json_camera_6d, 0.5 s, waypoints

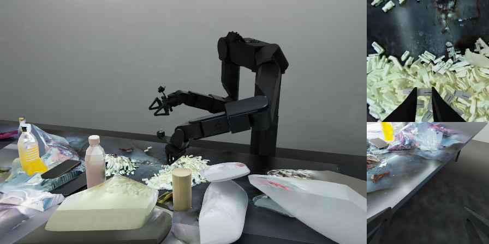R -161 -60 2159, -87 47 -15, -34 -34 88, 99. L -53 170 1706, -33 80 51, 51 -30 81, 19. Camera 811, 0 -94 -34
{"right": {"position": [-0.161, -0.060, 2.159], "rotation": [-0.364, -0.813, -0.455, -0.341, -0.338, 0.877], "gripper": 0.099}, "left": {"position": [-0.053, 0.170, 1.706], "rotation": [-0.795, -0.525, 0.302, 0.506, -0.301, 0.808], "gripper": 0.019}}

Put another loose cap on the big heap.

{"right": {"position": [-0.160, -0.058, 2.158], "rotation": [-0.364, -0.813, -0.455, -0.341, -0.338, 0.877], "gripper": 0.099}, "left": {"position": [-0.052, 0.171, 1.705], "rotation": [-0.798, -0.521, 0.305, 0.506, -0.302, 0.808], "gripper": 0.040}}
